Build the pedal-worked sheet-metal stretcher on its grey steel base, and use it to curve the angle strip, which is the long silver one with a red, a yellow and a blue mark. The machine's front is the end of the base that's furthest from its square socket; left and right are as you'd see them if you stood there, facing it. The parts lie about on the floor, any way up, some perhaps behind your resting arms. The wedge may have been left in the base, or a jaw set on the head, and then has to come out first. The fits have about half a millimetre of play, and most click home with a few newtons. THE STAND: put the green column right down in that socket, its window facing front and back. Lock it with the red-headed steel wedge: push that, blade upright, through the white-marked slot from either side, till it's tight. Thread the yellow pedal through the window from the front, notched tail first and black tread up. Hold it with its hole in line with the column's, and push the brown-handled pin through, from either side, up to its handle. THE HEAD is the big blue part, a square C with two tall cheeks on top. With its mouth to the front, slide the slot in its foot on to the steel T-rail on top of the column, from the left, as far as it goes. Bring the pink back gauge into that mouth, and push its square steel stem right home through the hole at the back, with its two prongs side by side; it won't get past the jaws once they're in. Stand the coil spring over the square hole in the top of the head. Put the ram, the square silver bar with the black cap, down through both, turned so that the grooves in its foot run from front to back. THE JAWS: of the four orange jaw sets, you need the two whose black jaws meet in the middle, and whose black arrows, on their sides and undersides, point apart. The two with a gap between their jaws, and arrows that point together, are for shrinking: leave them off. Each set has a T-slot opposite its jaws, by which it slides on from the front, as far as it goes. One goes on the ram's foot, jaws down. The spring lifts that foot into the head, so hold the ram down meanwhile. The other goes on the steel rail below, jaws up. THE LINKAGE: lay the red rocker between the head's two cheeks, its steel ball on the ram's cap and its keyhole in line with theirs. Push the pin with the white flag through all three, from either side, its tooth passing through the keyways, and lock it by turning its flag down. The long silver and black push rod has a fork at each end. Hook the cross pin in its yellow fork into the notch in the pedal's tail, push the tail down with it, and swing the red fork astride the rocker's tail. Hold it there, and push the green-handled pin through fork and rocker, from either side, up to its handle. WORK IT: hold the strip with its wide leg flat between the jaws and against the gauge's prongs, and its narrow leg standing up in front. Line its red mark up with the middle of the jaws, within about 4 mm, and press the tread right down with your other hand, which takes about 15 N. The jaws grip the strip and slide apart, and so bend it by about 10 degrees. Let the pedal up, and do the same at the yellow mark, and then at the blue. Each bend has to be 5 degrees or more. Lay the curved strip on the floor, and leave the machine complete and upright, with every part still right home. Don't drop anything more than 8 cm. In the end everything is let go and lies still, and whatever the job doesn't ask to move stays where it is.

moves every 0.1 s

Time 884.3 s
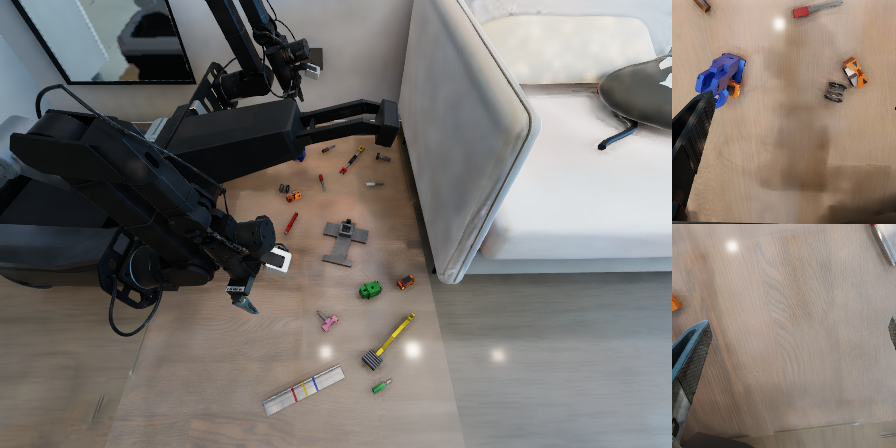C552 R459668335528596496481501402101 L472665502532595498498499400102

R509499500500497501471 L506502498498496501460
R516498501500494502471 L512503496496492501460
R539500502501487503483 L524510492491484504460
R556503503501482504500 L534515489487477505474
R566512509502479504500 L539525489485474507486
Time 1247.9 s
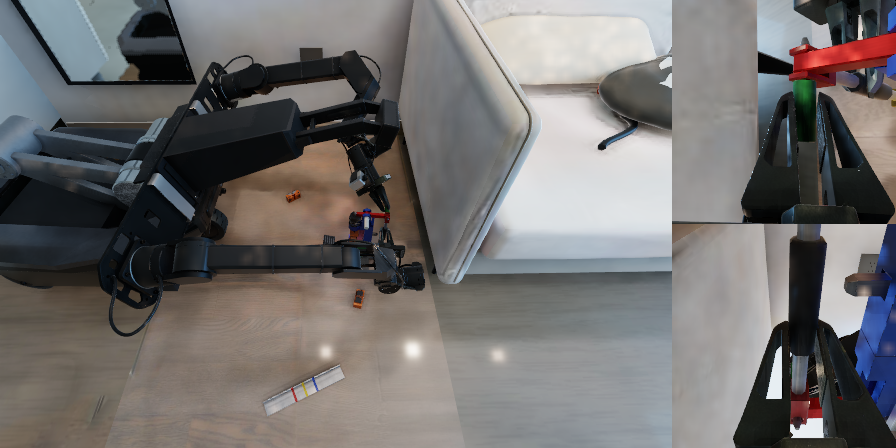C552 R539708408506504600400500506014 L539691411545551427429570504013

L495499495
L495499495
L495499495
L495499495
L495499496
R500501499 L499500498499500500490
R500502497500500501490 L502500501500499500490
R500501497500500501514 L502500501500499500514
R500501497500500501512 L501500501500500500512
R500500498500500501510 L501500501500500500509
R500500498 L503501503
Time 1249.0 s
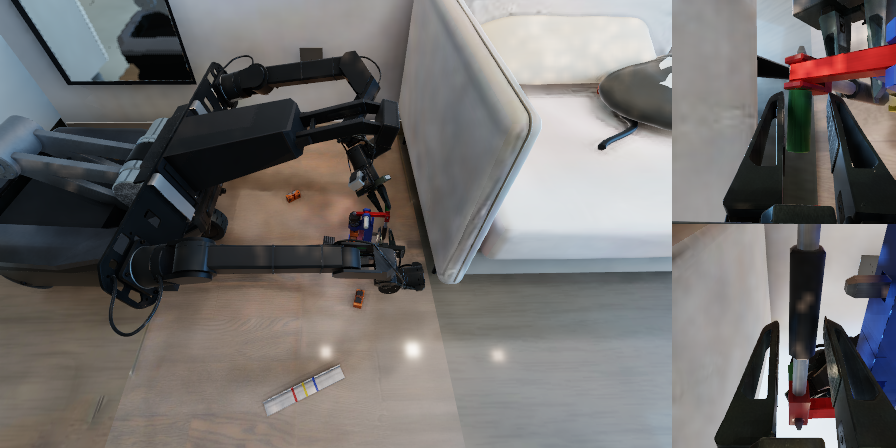C552 R539709408506505600400500506025 L538691410545550426428570504023

R500500498 L503501503
R500500498 L503501504
R500499494 L500499507
R500499490 L498496509
R499500480 L493491515
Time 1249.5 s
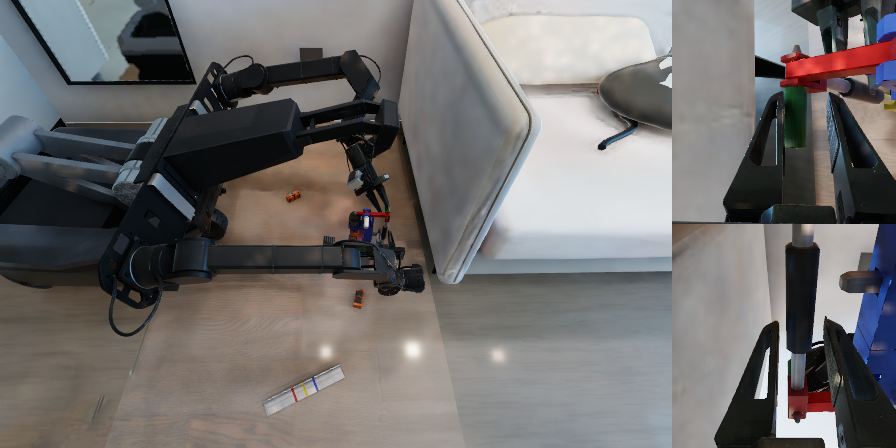C552 R538709406505504600400498505025 L537690411544550426428569504023

R500499473 L491486521
R501499476 L492487520
R501500483 L494491515
R500499492 L498496508
R500499496 L500499505
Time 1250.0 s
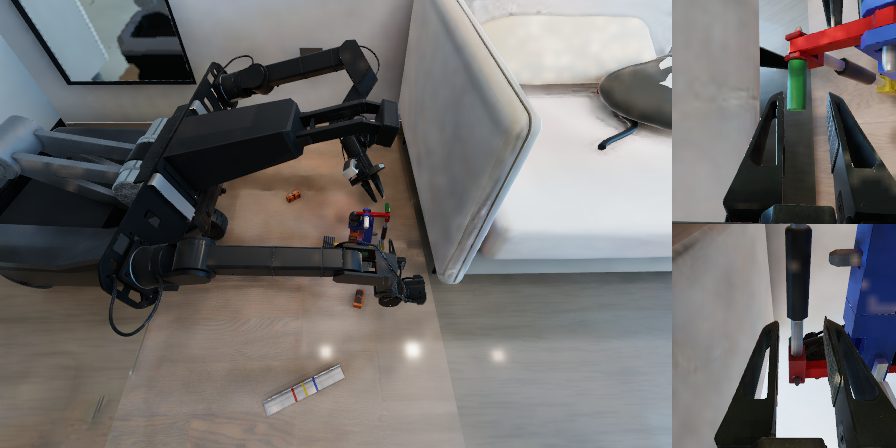C552 R538709398505505600400497505025 L534686417544550426428570504023

R501499498 L502500503
R501499499 L502500503
L502499503
L502500503
L501499502
L501500501
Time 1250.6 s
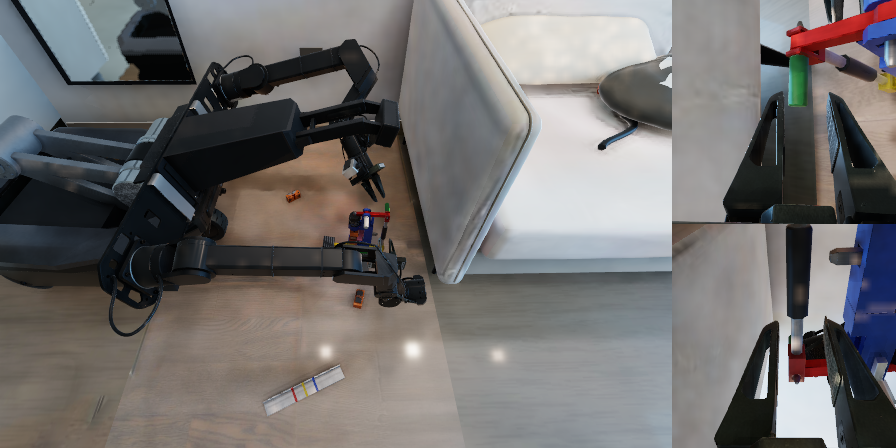C552 R538708398505504600400498506025 L534686418545550426428570504023

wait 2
R500502492496501500500
R499505485492502501500
R496509467481504503500
R492511453473506505500
R484507442469506507500
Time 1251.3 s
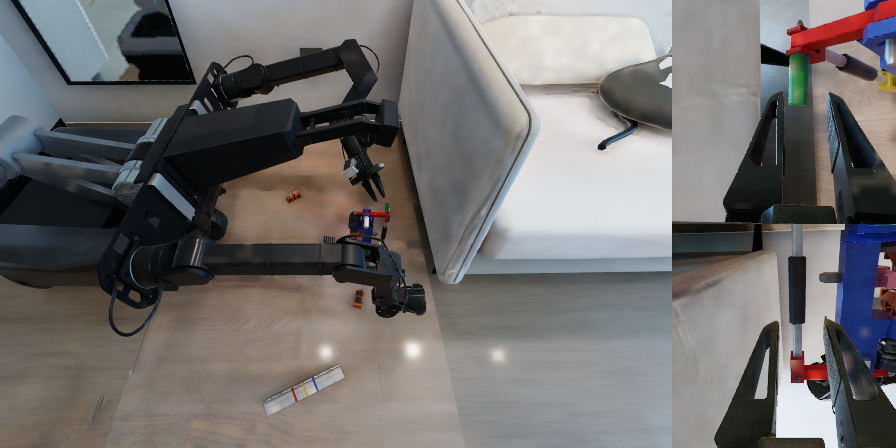C552 R536712384511532594401497512025 L534686418545550426428570504023

R478504439468506507500
R469500439468506508500
R463497439468505509500
R459496444471505509500
R457496447473506509500
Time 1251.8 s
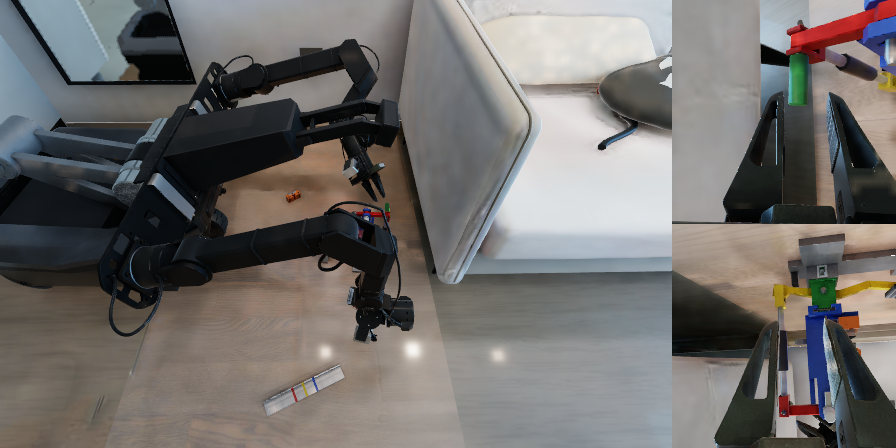C552 R521712354511577563403494524025 L534686418545550426428570504023

R456508451479508509500
R458520454483510510500
R458532454486513510500
R457539455489515510500
R453538454490516510500
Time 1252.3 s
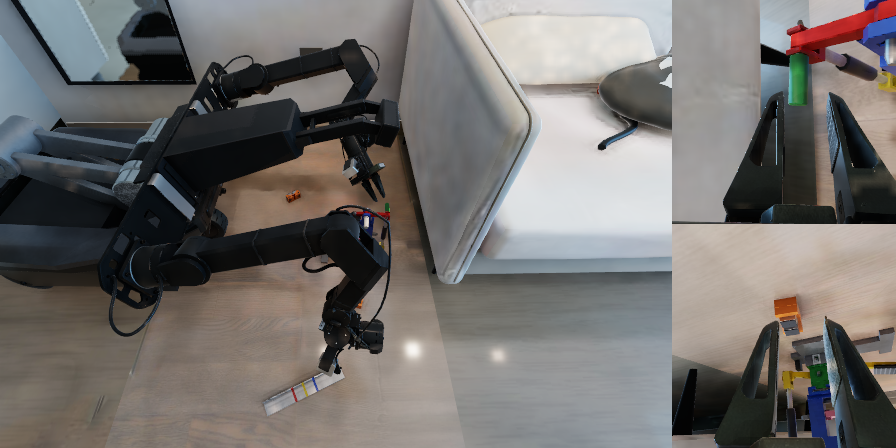C552 R503723333510591540411490545025 L534686418545550426428570504023

R450534453490517510500
R447526452490518509500
R445521452490518508500
R442513453490519508500
R441508455490520508500
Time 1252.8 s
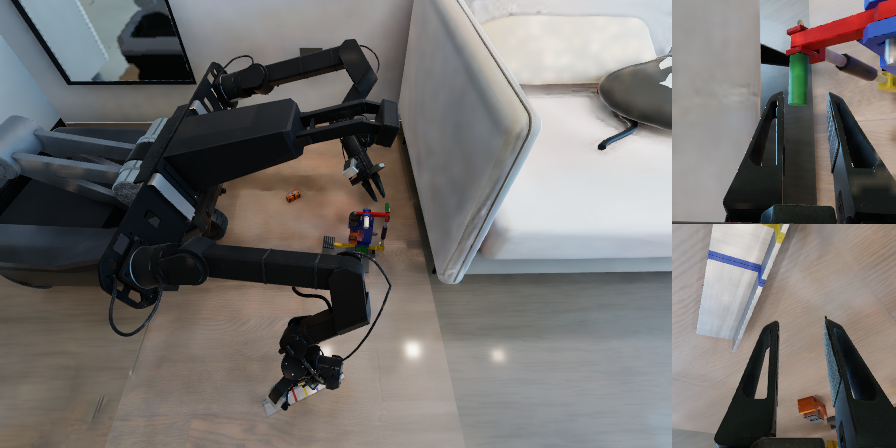C552 R479734310508597521430491571025 L534686418545550426428570504023

R441501458490521507500
R442497461490521506500
R449493468491518505500
R457491475492516504500
R471493485495511503500
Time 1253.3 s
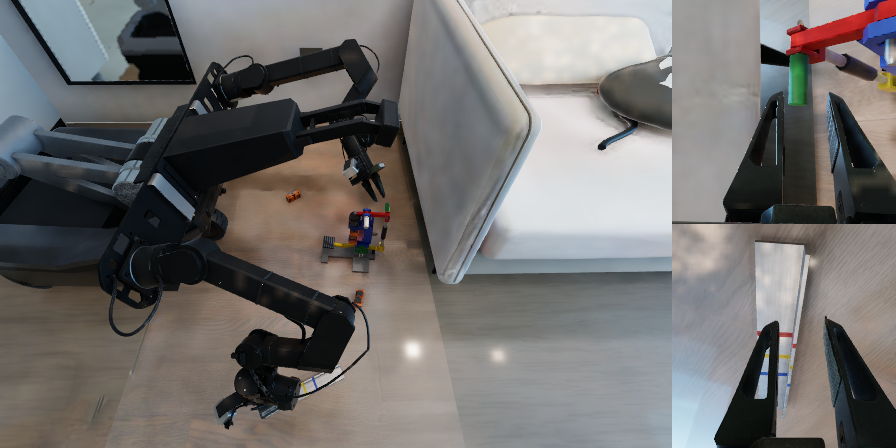C552 R457731294506600504454499589025 L534686418545550426428570504023

R481495491497507502500
R490498496499504501500
R495499499
R497500501
R498500501
hold
R498500501
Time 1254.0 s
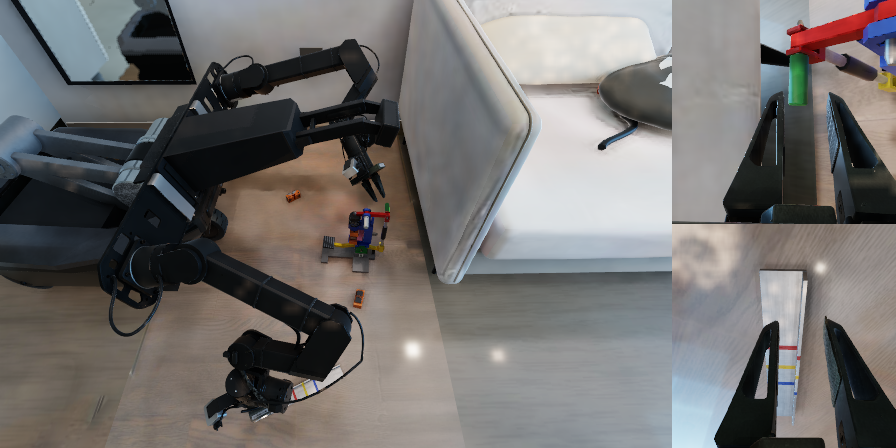C552 R454730292505600502458500591025 L534686418545550426428570504023

R498500500
R499501500
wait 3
R499505500
R499510501
R500519501500500502500
R501527503
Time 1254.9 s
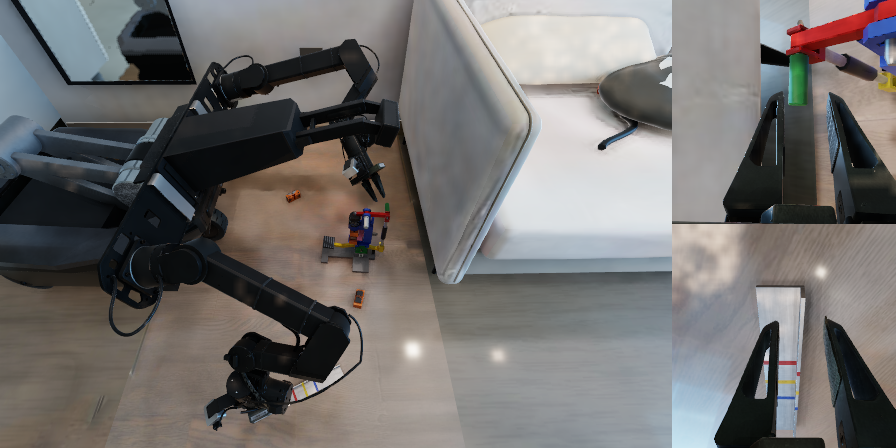C552 R453735292503600501459500591025 L534686418545550426428570504023

R502526503
R500521502
R501514501
R502511500
R501506501500500500475
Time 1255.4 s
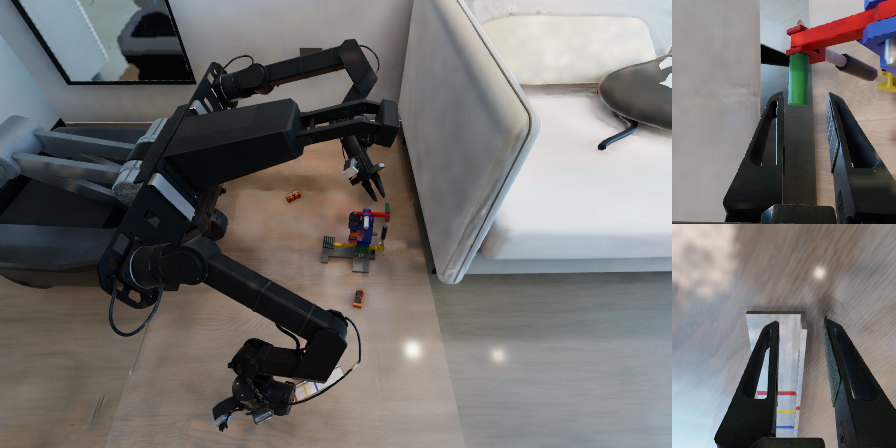C552 R453742292503600502459499591019 L534686418545550426428570504023

R500503500500501500475
R500501500500500500487
hold
hold
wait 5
L494504505504500500478
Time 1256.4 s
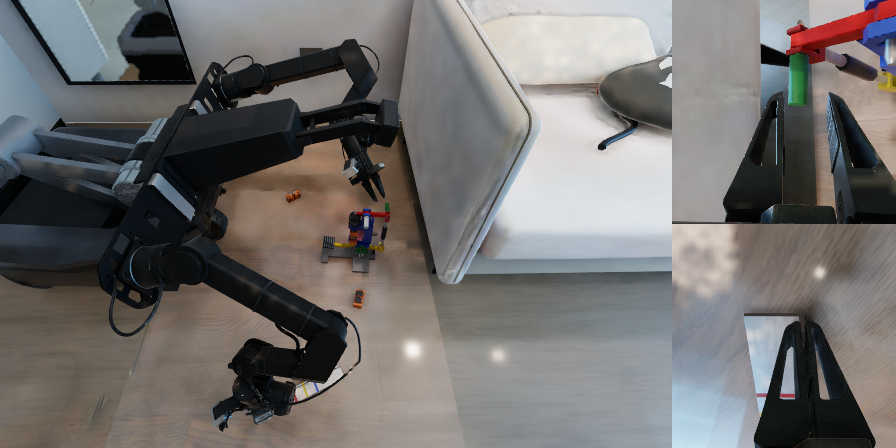C552 R453743292503600502460499591002 L534686418545551426428570504017

L488508510507501500478
R500495500 L472515523515504501490
R500488500 L461521534522505502500
R504479507501498501499 L455523537525507502500
R509472512501496501499 L455523534525510502500
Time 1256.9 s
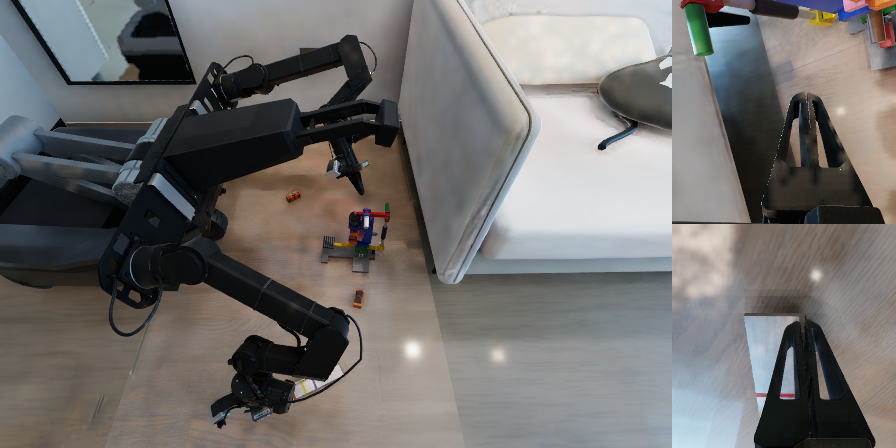C552 R453738294501600503458498591003 L520695432540572443429563531000

R520485533504490501499 L464528513524512500500
R525500551506485501499 L473533494522513497500
R529505567510481501498 L475540468520515495500
R529501570510480501498 L474545455519517495500
R527494570509480500498 L468543448518518496500
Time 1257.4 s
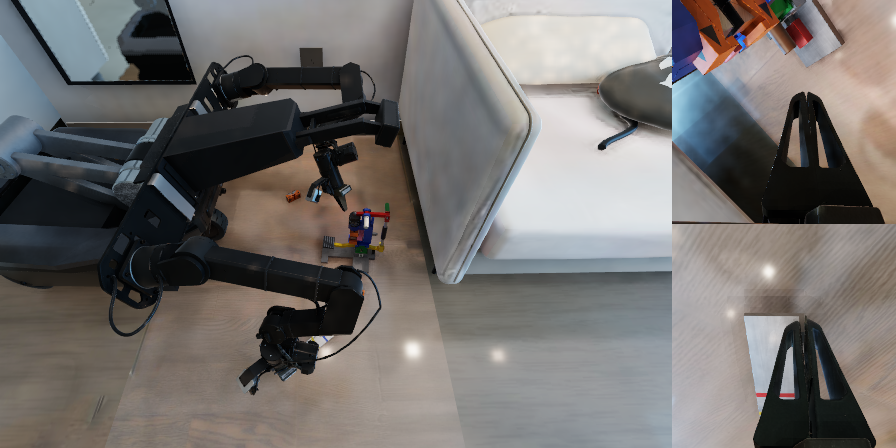C552 R464737319495599512436487575003 L507713425535587466447548570000

R527489571510479498498 L463539450518517496500
R523481569511479498498 L463532458514514497500
R521475567511479497498 L466528467511512498500
R525472564509479495498 L481519483506506499500
R529471563508478494498 L493510492
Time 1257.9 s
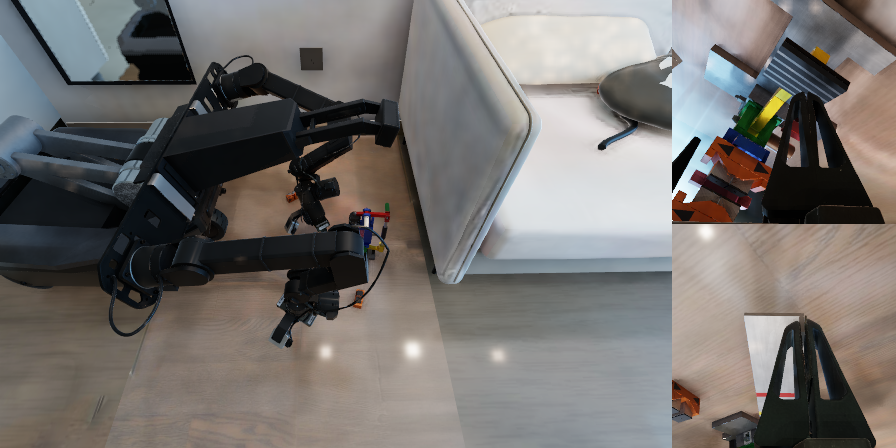C552 R473729350490597523413481545003 L494726411533591477464535587000

R538477561505480492498 L501503497
R545483560502483490498 L501501498
R545486560498486490498
R540485561495487491498
R534478557492487493498
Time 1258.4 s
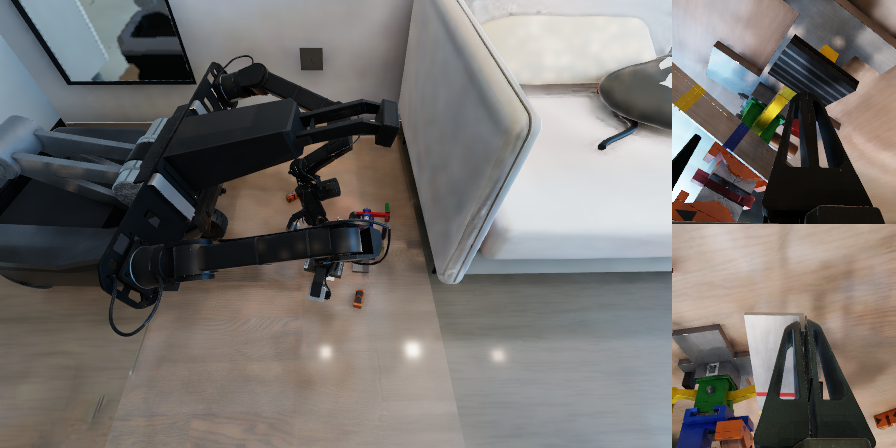C552 R492721375497599512402495520003 L495726411534591477464535586000

R527471552490488495498
R522477541494492497498 L498500499
R518487532499497498498
R512496517
R508499511
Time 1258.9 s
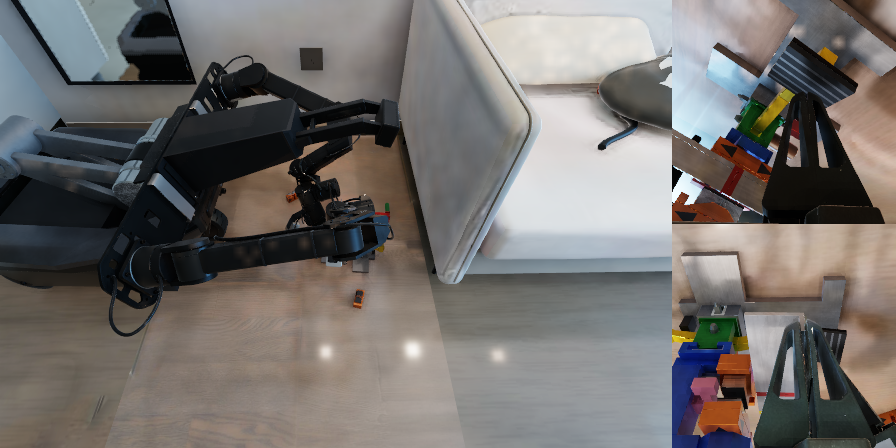C552 R500714390500600503401500510003 L494727411534591477464535586000

R504499505
R502499502
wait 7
R500499500
R501498501
R501498500500499499498
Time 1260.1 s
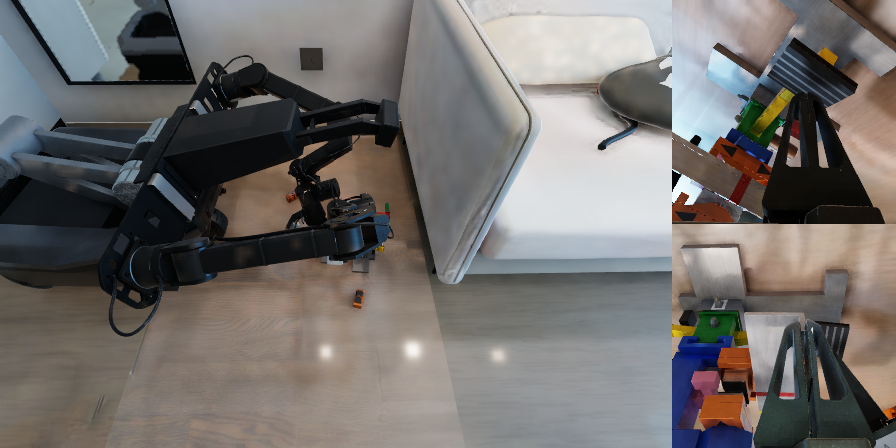C552 R501714391500600504401499510003 L494727411534591477464535586000

R502498500
R502498499
R502498499
R502498499
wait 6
R501499500
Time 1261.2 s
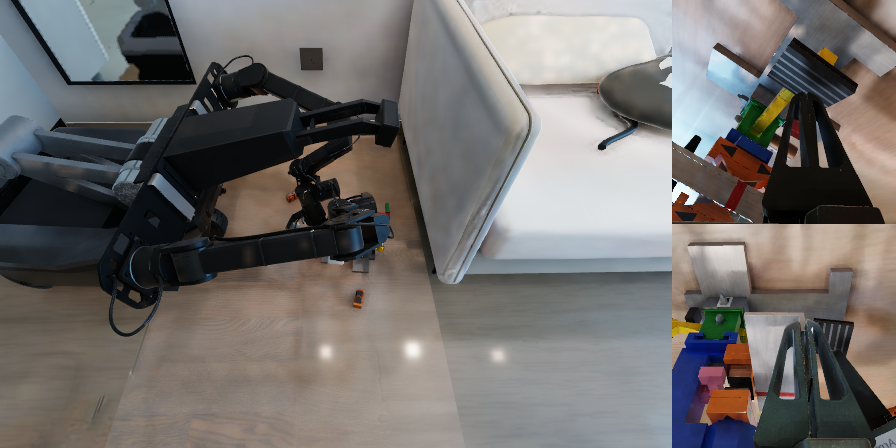C552 R502713391501600504400500510003 L494727411534591477464535586000

R501499500500499500498
hold
hold
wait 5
R501500500
R503500499
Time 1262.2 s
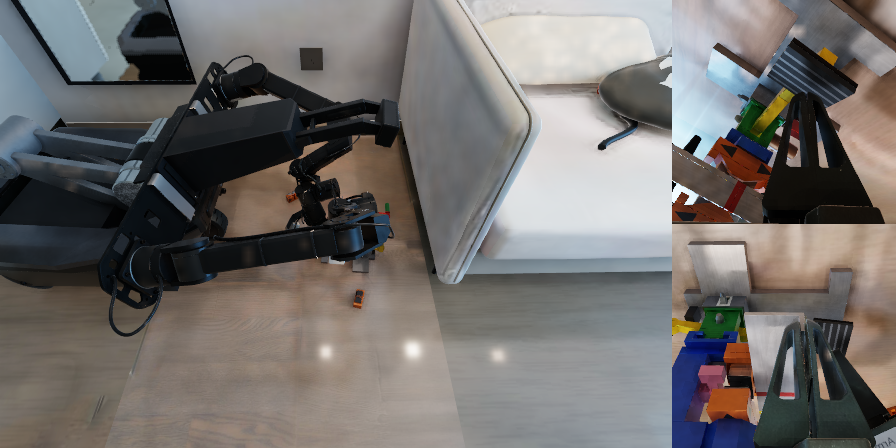C552 R502713391501600504400500509003 L494727411534591477464535586000

R505500499
R505500499
R503501499
R503501499
R503501499
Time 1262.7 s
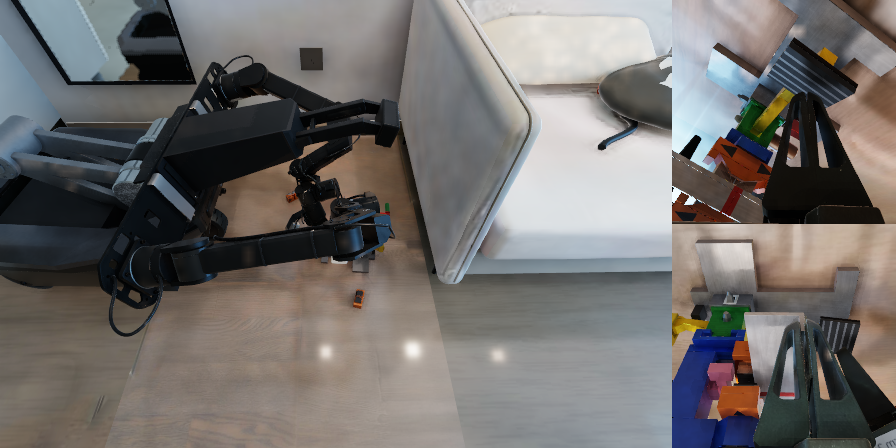C552 R504713391501600504400500509003 L494727411534591477464535586000

R504501499500501500498
R504501499
R503501500
R504501500
R504501499
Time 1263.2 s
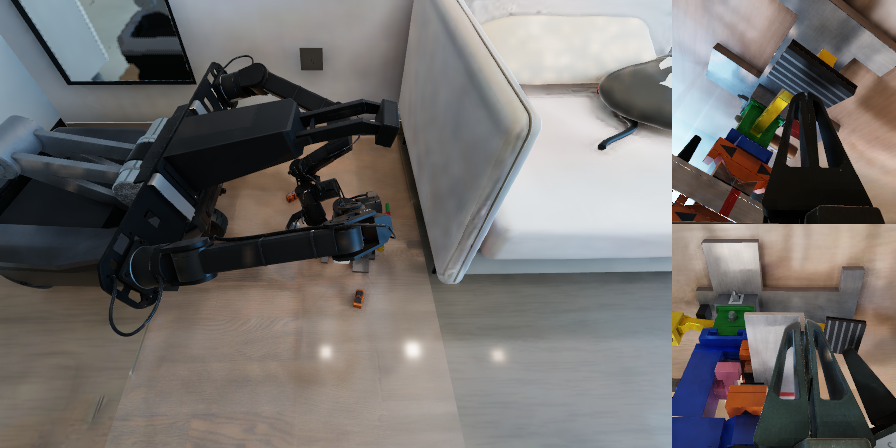C552 R505713391501600504400500509003 L494727411534591477464535586000

R505501499
R505501499
R505501500
R505501500
R505501500
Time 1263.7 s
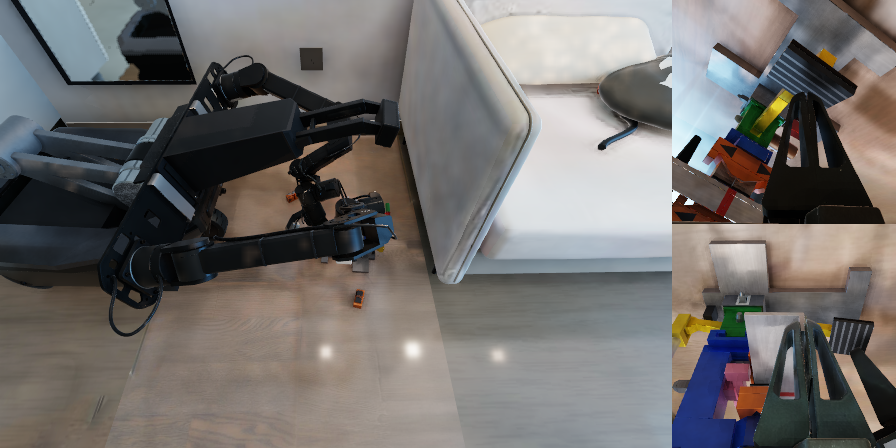C552 R507713391501600504400500509003 L494727411534591477464535586000

R505502499
R505502499
R503501500
hold
hold
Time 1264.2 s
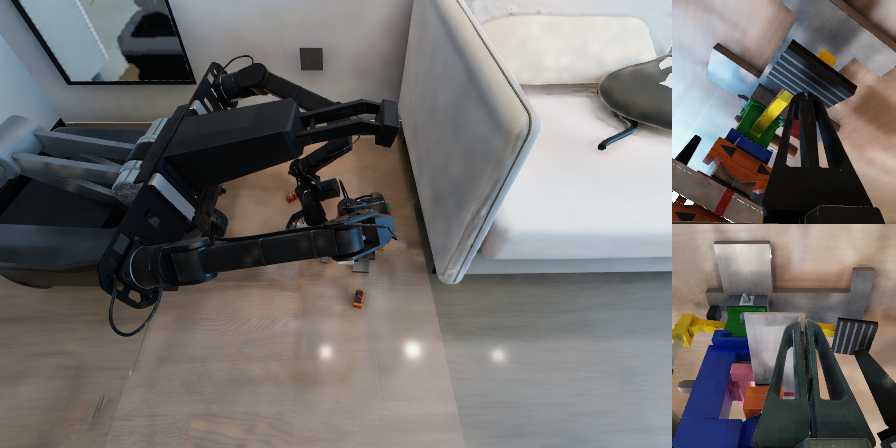C552 R508713391500600504400500509003 L494727411534591477464535586000

R501502500
R501502500
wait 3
L500504500
R500501500 L500507499500501501500
R500502499 L499510499
L500512501
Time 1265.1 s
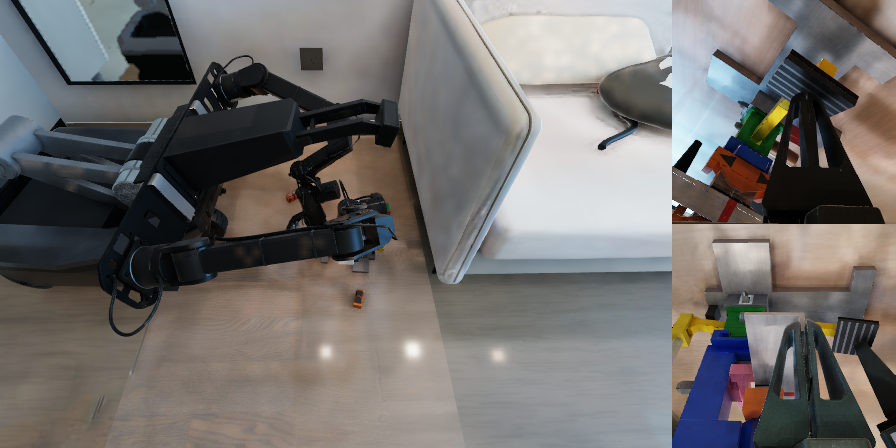C552 R508713391500600504400500509003 L494729410533591477465535587000

L499514502
L498515502
R500500499 L496516506502501501500
R500501498 L494516508504501502500
R499500498 L494516508504502502500
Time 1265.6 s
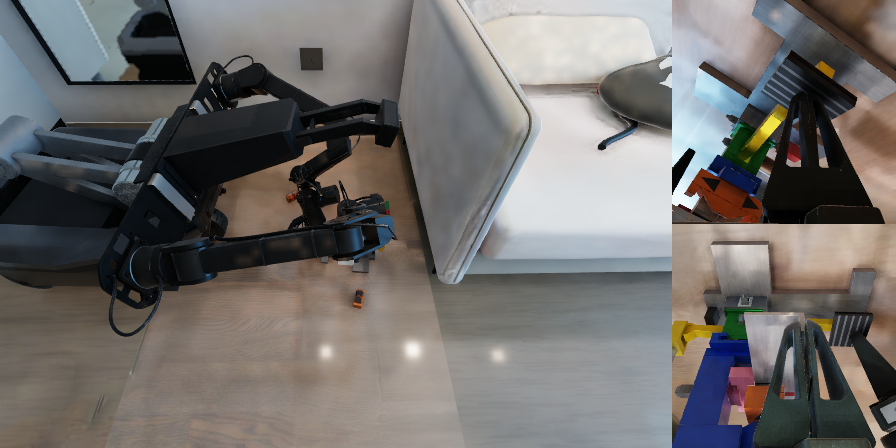C552 R508714391500600504400500509003 L494733410533591477465535587000

R499500498 L493516507503502502500
R499500497 L493518509503502502500
R500500497 L492520510504502503500
R500500498 L490522513505502503500
R500499498 L488523515506502503500
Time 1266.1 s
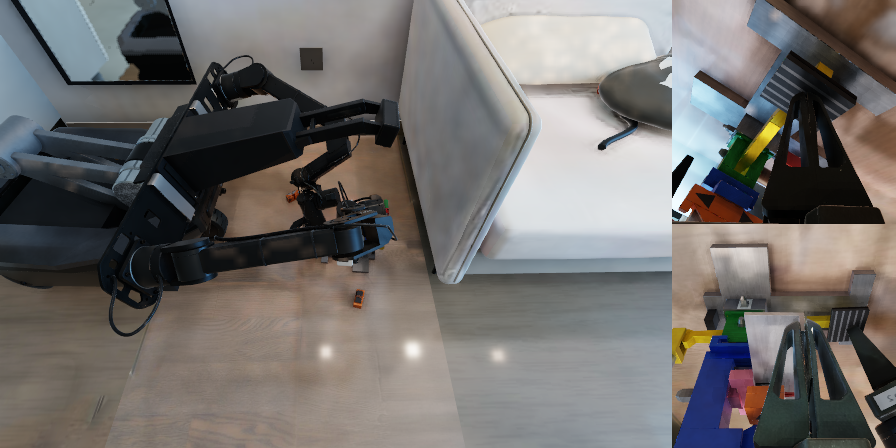C552 R507714390501600504400500510003 L494736410533591476465535587000

L487522516507502503500
L487521516507502504500
L487519516506503504500
L487519516506503504500
L487519516506503504500
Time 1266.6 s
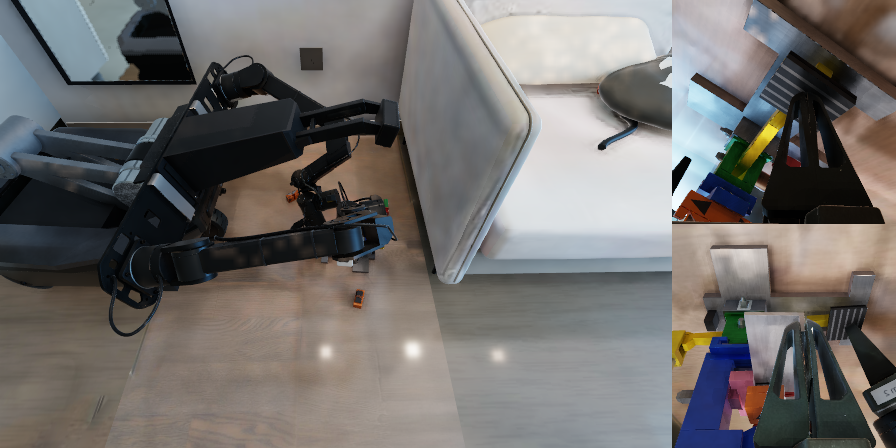C552 R507714390500600504400500509003 L494737410533591477465535587000

L487519516506503503500
L486519517506503504500
L487519516506502504500
L488519516506502503500
L487519516507503503500
L488516514506502503500
R500499500 L490513513505502503500
R500499501 L493506509503501502500
R501499501 L497498504501500501500
R501498501 L498492503501500500500
R500498502 L499488501500500500500
R500500502 L501486500
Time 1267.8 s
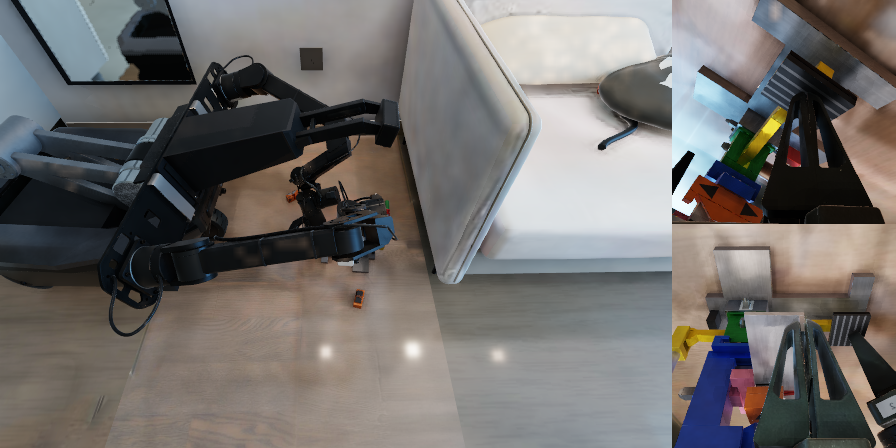C552 R508713389501600503400500509003 L494734410533591476465535587000

R499501503 L502486500500500500500
R497501504500503500498 L502486500
R495502505500505500498 L501486500
R491502505501510500498 L502487500
R488502505501515500498 L502489500
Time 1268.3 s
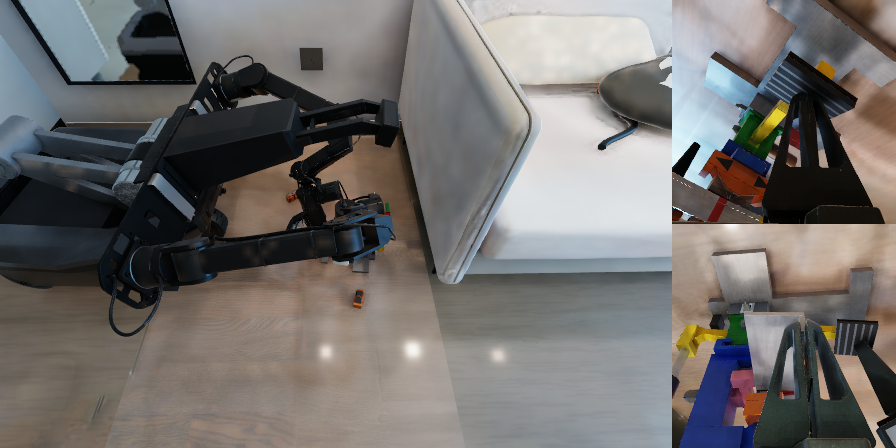C552 R506713390501600503402500520003 L494729410533592477464535587000

R488502501500513500498 L502493501
R489502497500510501498 L501496500
R492501492500505501498 L501498500
R495501488 L501498500
R497502488 L501498500
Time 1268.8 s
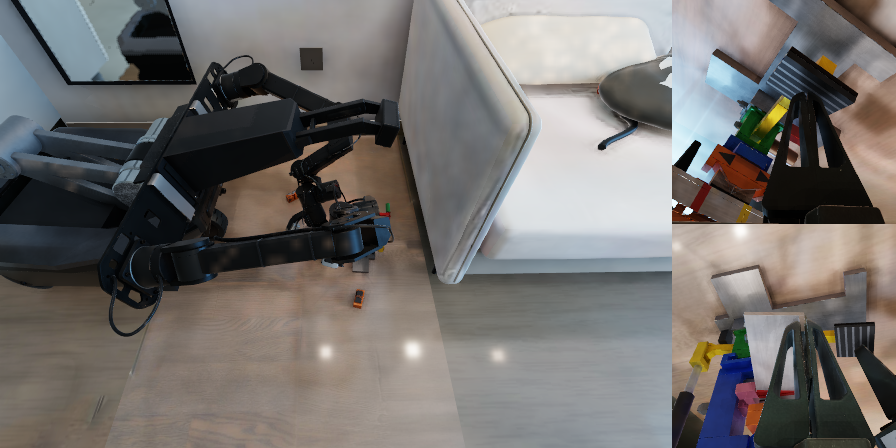C552 R503712386501600503405500531003 L494728410533592477464535587000

R498503489 L501498500
R499503495 L501498500
R500503498
R499502501
R499502501
